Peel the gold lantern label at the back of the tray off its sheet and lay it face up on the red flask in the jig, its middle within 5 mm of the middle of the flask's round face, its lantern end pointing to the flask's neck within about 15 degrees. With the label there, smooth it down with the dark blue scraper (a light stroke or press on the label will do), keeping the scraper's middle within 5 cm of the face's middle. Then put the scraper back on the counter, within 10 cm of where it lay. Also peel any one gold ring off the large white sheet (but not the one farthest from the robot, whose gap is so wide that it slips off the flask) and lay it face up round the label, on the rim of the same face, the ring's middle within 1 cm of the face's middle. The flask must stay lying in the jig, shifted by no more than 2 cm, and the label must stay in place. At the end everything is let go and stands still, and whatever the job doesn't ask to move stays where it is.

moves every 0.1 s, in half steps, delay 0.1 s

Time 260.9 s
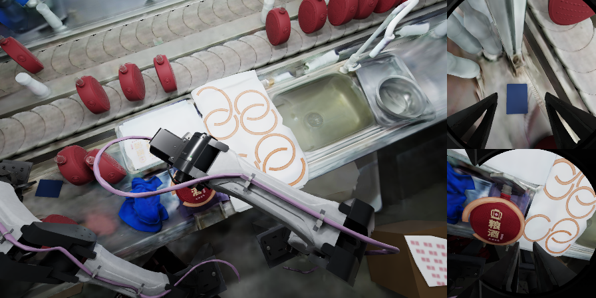C573 R492642279503598520571484568020 L336666271447584509506493600074

hold
L502504499
hold
hold
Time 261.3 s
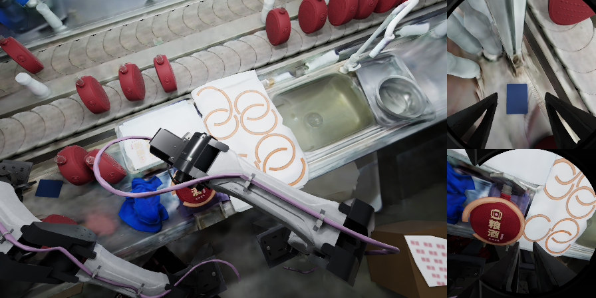C573 R492642279503598520571484568020 L336666271447584509506493600074

L502504499
hold
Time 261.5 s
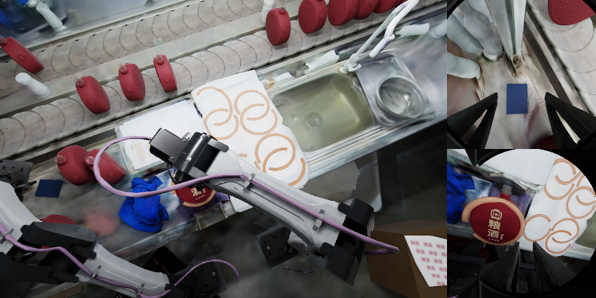C573 R492642279503598520571484568020 L336666271447584509506493600074

done
